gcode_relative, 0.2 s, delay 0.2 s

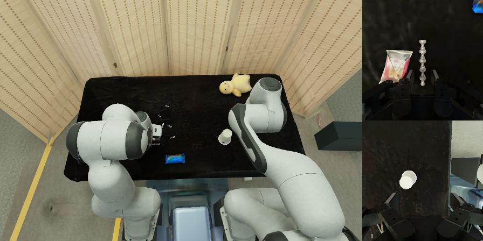R 334 -247 312, 0 -1 -100, -100 -2 0, 85. L 364 238 20, -1 0 -100, -100 -2 1, 30. Camera -91 36 1181, 47 1 -88, 1 -100 -1

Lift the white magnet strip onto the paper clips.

T2 G91 G1 X0.7 Y-0.2 Z0.2 A0.0 B0.0 C0.0 S29.6
